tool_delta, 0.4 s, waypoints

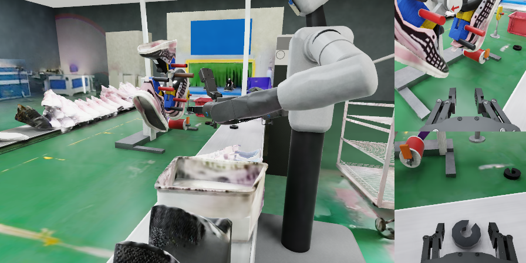R 215 286 1348, -85 33 40, 42 0 91, 62. L -15 164 983, -41 14 90, 91 0 41, 27. Camera 328, 0 25 97, 100 -1 0

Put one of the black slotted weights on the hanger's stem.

R485499515501482500501 L500500500500500500499
